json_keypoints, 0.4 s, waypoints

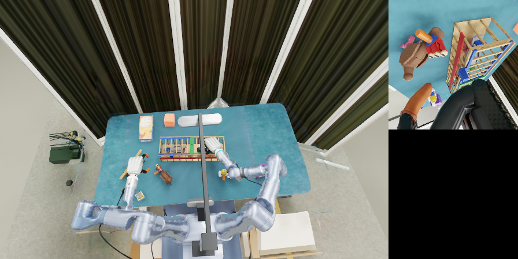R 453 -37 164, -5 83 -55, 95 21 22, 19, tips -35 95 112, -58 112 138, -43 77 79, -57 76 66, -73 78 57. L 367 293 193, 32 -64 -70, 93 7 37, 61, tips 17 84 131, 34 141 143, 30 84 80, 44 81 69, 59 84 56. Camera -103 22 1354, 51 -1 -86, -6 -100 -2
{"right": {"points": [459.1, -137.2, 230.5, 433.9, -41.5, 159.8, 471.2, -33.3, 168.4], "thumb": [-35.2, 95.0, 112.2], "index": [-57.7, 111.8, 137.9], "middle": [-42.7, 77.1, 78.8], "ring": [-56.9, 76.3, 66.1], "little": [-72.7, 78.2, 56.6]}, "left": {"points": [328.4, 370.0, 277.1, 404.9, 295.9, 208.5, 329.5, 290.6, 178.5], "thumb": [16.8, 83.8, 130.5], "index": [33.7, 140.6, 143.1], "middle": [30.0, 83.6, 79.8], "ring": [44.3, 81.3, 69.1], "little": [58.5, 84.1, 56.2]}}

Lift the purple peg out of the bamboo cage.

{"right": {"points": [432.9, -160.6, 233.9, 413.8, -74.4, 152.0, 431.5, -67.2, 157.8], "thumb": [-35.2, 95.0, 112.3]}, "left": {"points": [366.9, 313.2, 279.1, 421.5, 235.6, 200.7, 369.4, 234.6, 184.5], "thumb": [14.9, 90.0, 124.6], "index": [34.5, 131.0, 142.5]}}
